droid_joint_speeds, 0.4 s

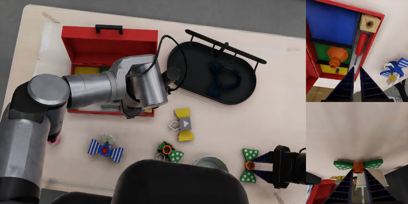R joints -9 -42 13 -54 -92 72 -36, 200 -295 27, -1 59 -81, -100 -1 0, 27. L joints -67 23 -85 -67 62 80 94, 332 135 76, -5 27 -96, -95 -31 -4, 15. Camera 137 10 1222, 18 2 -98, 14 -99 0

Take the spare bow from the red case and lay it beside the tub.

[0.00, 0.00, 0.00, 0.00, 0.00, 0.00, 0.00, 1.00, -0.01, -0.12, -0.09, 0.17, -0.01, -0.01, 0.28, 0.86]
